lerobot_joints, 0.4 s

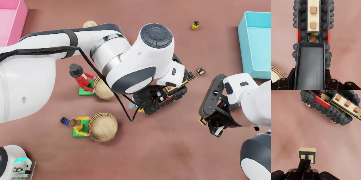R joints 18 -58 46 -165 48 121 -36, 156 -226 235, 10 17 -98, 89 -45 1, 6. L joints -91 20 26 -110 -12 128 1, 262 -33 188, 0 -1 -100, -86 -51 0, 50. Camera -4 -1 896, 36 3 -93, 3 -100 -2
{"right_j1.pos": 18.3, "right_j2.pos": -58.3, "right_j3.pos": 46.3, "right_j4.pos": -165.1, "right_j5.pos": 48.2, "right_j6.pos": 120.5, "right_j7.pos": -35.7, "right_grip.pos": 7, "left_j1.pos": -90.8, "left_j2.pos": 20.2, "left_j3.pos": 26.4, "left_j4.pos": -110.3, "left_j5.pos": -11.7, "left_j6.pos": 128.2, "left_j7.pos": 1.4, "left_grip.pos": 57}

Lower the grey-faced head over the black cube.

{"right_j1.pos": 18.3, "right_j2.pos": -58.3, "right_j3.pos": 46.3, "right_j4.pos": -165.1, "right_j5.pos": 48.2, "right_j6.pos": 120.5, "right_j7.pos": -35.7, "right_grip.pos": 0, "left_j1.pos": -90.6, "left_j2.pos": 21.9, "left_j3.pos": 26.1, "left_j4.pos": -110.6, "left_j5.pos": -12.5, "left_j6.pos": 129.9, "left_j7.pos": 1.8, "left_grip.pos": 10}
